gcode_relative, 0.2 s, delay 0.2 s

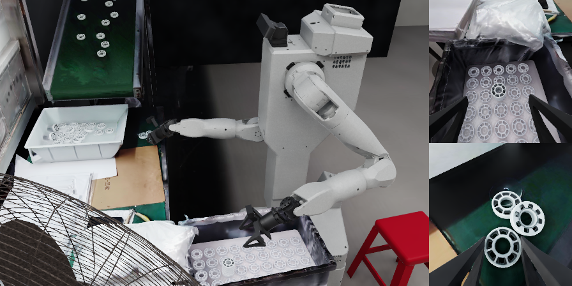R 667 -322 15, 58 -50 -64, -66 -75 0, 47. L 286 509 110, 80 2 -60, 2 -100 0, 85. Camera 492 1589 1279, -7 -82 -56, -100 9 0

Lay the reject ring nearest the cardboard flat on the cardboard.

T1 G91 G1 X2.0 Y34.0 Z17.0 A-0.3 B0.5 C3.3 S35.7
T2 G91 G1 X0.0 Y0.0 Z0.0 A0.0 B0.0 C0.0 S85.8
